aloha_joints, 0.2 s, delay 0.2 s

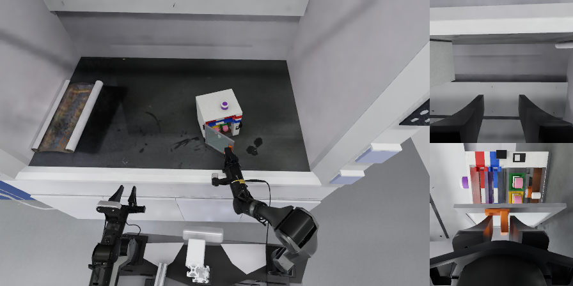R joints 47 96 -34 35 -60 -107, 366 -70 108, 96 29 -3, -3 -1 -100, 23. L joints 1 4 -3 -3 13 3, 187 294 102, 99 -1 -14, 1 100 1, 41. Camera -86 -37 940, 51 2 -86, 6 -100 1
[0.013, 0.062, -0.051, -0.051, 0.231, 0.059, 0.47, 0.827, 1.684, -0.594, 0.605, -1.041, -1.869, 0.27]

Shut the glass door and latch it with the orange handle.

[0.013, 0.062, -0.051, -0.051, 0.231, 0.059, 0.48, 0.635, 1.749, -0.637, 0.397, -1.032, -1.754, 0.26]
